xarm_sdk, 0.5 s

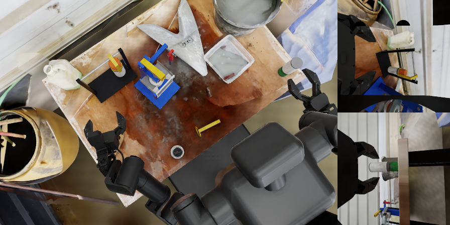R 162 -455 93, 100 0 10, 0 100 2, 75. L 486 325 122, 79 -25 -56, -30 -96 0, 108. Camera 226 175 1210, 10 -7 -99, -57 -82 0
right.set_servo_cartesian([162.3, -455.1, 93.1, 12.8, 84.2, 12.9])
right.set_gripper_position(594)
left.set_servo_cartesian([485.9, 324.9, 122.4, 179.6, -55.8, -16.8])
left.set_gripper_position(850)

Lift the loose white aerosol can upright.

right.set_servo_cartesian([168.6, -459.1, 92.7, -2.0, 82.9, -2.0])
right.set_gripper_position(595)
